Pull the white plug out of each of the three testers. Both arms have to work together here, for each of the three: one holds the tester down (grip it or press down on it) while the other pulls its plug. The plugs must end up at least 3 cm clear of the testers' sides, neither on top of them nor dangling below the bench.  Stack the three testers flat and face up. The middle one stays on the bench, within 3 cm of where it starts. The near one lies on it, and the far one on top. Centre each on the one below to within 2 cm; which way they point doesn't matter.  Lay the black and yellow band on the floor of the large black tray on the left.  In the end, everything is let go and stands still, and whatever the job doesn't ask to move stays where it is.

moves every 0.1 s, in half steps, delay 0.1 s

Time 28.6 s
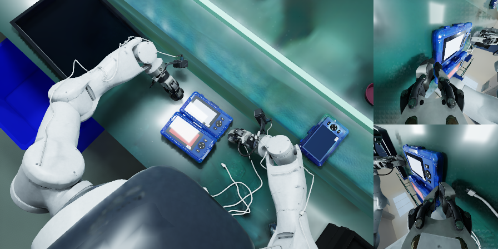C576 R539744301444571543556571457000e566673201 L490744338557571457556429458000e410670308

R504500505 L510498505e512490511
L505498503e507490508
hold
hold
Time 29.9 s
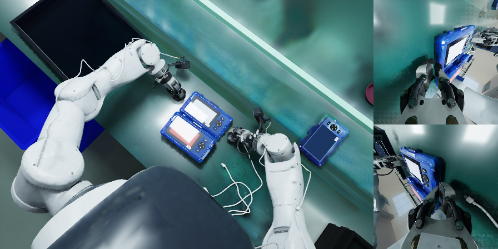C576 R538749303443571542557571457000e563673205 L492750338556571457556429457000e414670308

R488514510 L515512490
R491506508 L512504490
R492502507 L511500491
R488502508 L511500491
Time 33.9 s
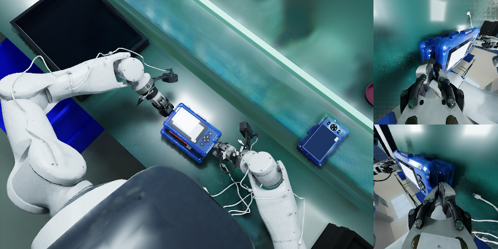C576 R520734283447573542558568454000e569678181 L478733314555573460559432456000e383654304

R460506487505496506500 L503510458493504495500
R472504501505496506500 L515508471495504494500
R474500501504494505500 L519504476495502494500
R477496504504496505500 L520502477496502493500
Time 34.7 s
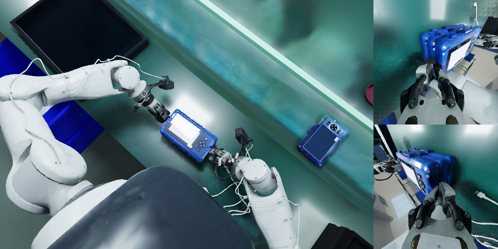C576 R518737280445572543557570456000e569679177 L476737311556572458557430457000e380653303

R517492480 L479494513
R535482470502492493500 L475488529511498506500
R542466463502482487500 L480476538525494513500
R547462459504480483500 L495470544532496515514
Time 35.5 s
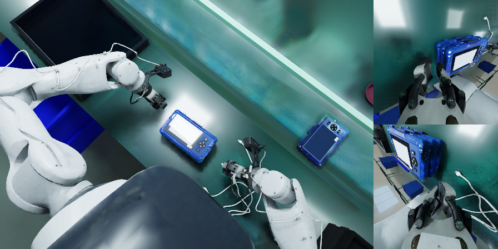C576 R531730265448579533574561472005e576669168 L473732326545588483567454442014e379646305

R546494449504478480506 L545492549529498512517
R541498446503478482512 L545494549529498512525
R541500443503480482508 L545492549528498511517e545540512
R541500443503480482512 L543494550526498512525e547538512
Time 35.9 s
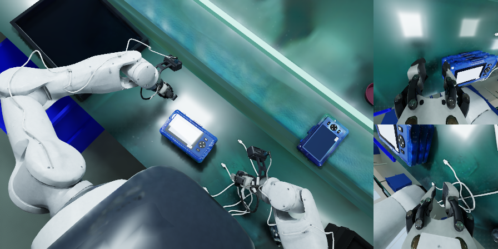C576 R540729253455585526586549489020e578662160 L481731339535594507573478435047e387653308

R541500443501478483509 L543494550526498512517
R541500446501478483513 L542494548529498512524
R542500445503480482508 L541496547527498513516
R541500443503480482512 L527498522514500507510
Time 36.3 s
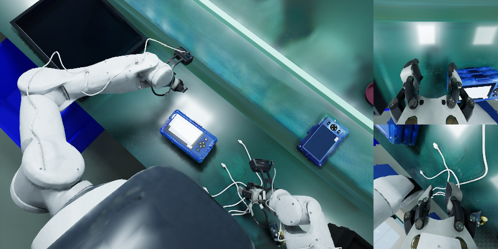C576 R549729242462590521592538504034e579657152 L488730350525593527575499434075e396658310

R540500442503480482508 L514498504
R539500445503480482513
R541500443501480483509
R539500445501480483512
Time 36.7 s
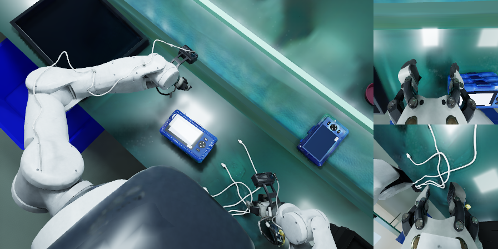C576 R557729230471594518595525519049e578651143 L489730351525593528575500434077e399659311

R541500443503480482508
R539500445503478482513
R538502443501478483509
R537504445503478482514
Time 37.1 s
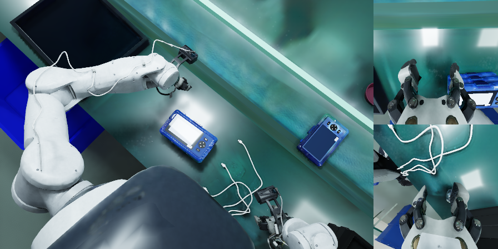C576 R565729221480597516594514533061e576645136 L490730351525593528575500434077e399659311

R539506445503478479510
R538510443501482483511
R538514446501486489506
R535520451499492496500
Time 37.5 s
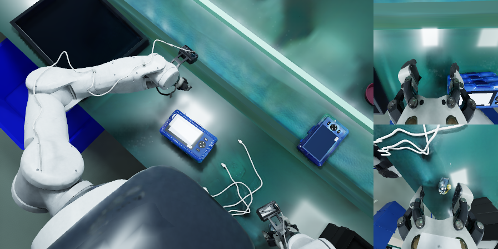C576 R574730209492598516588499548077e571638128 L490730350525593528575500434077e399659311

R531522460
R526520469
R516512481
R512512487
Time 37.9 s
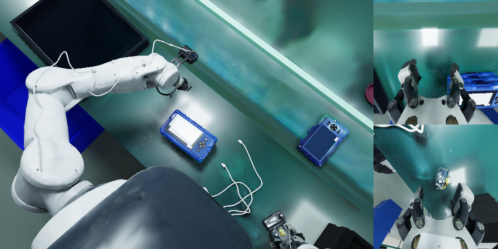C576 R579734203492599515587499549077e570636125 L490730350525593528575500434077e399659311

R514514488
R514514485
R511512488
R509510489
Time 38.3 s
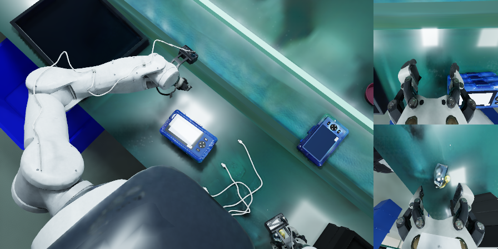C576 R582736201492599515587499549077e569636125 L490730350525593528575500434077e399659311

R508510491
R508510491
R508510491
R505506493
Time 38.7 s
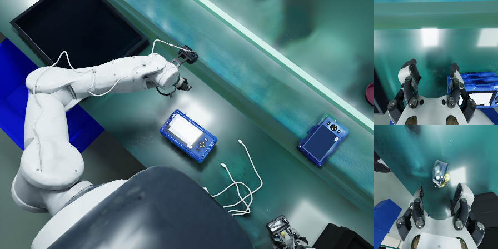C576 R583738200492599515587499549077e569636125 L490730350525593528575500434077e399659311

R502504496
hold
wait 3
R497516503500502500500
R494532508
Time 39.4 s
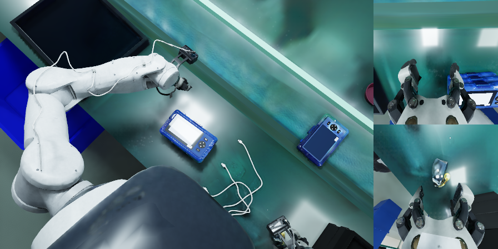C576 R584739199493599515588499548077e570637126 L490730350525593528575500434077e399659311

R488544510500504500500
R489548512501504502500
R489544509500504503500
R492536509
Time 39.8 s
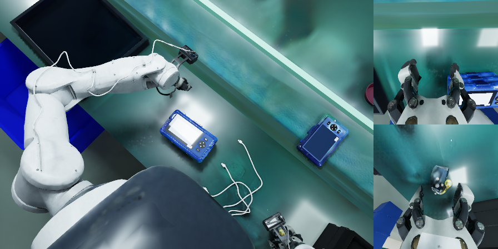C576 R582747201493598516589499546077e571640128 L490730350525593528575500434077e399659311

R494520505500502500460
R497506503500500500460
R500500500500500500460
R500500500500500500460
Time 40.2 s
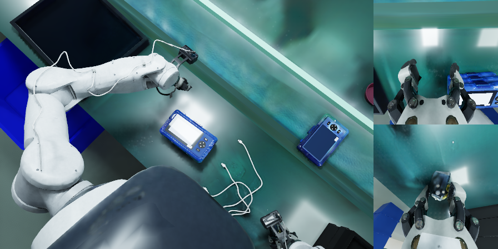C576 R581750202492598516589500545036e572642130 L490730350525593528575500434077e399659311

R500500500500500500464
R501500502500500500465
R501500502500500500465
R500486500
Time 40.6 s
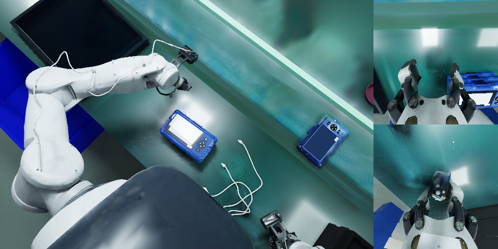C576 R581750202492598516589500545036e572642130 L490730350525593528575500434077e399659311

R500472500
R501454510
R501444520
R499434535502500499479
